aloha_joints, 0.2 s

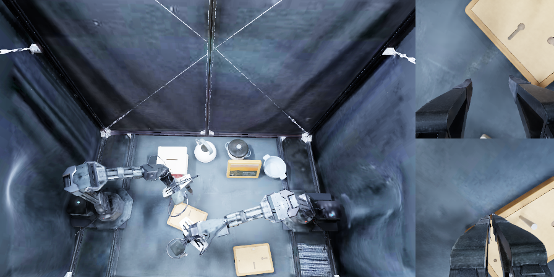R joints 14 31 -15 -2 53 -27, -132 79 70, -6 32 -95, 76 63 16, 0. L joints 22 0 34 140 -43 -66, 51 90 89, -29 -45 -84, -46 84 -29, 39. Camera -215 15 1235, 45 -2 -89, 1 -100 2
[0.389, 0.004, 0.602, 2.440, -0.746, -1.154, 0.61, 0.251, 0.545, -0.259, -0.031, 0.932, -0.464, 0.00]

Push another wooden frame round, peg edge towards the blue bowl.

[0.380, 0.015, 0.613, 2.444, -0.744, -1.165, 0.62, 0.252, 0.528, -0.255, -0.033, 0.927, -0.462, 0.00]
